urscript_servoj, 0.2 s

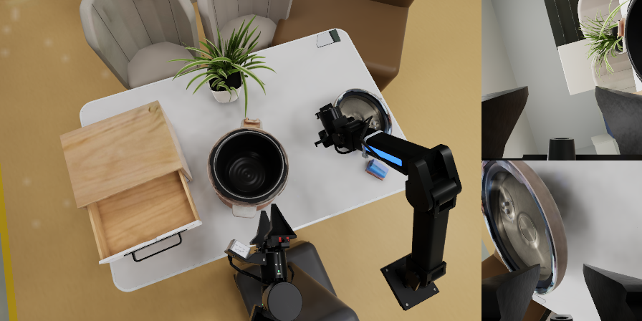R joints 2 131 87 -25 31 -4, 484 -324 142, 29 -47 -84, 5 88 -47, 50. L joints -44 58 29 25 -23 -79, 303 67 430, 94 -34 -9, 0 26 -97, 70. Camera 271 151 1064, 26 -11 -96, -39 -92 0
servoj([0.0300, 2.2909, 1.5251, -0.4288, 0.5363, -0.0705]) # right
rq_move(103) # right
servoj([-0.7616, 1.0112, 0.5016, 0.4354, -0.3950, -1.3871]) # left
rq_move(41) # left

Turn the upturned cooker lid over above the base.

servoj([0.0302, 2.2910, 1.5215, -0.4279, 0.5364, -0.0696]) # right
rq_move(102) # right
servoj([-0.7880, 0.9907, 0.5099, 0.4878, -0.4035, -1.4768]) # left
rq_move(37) # left
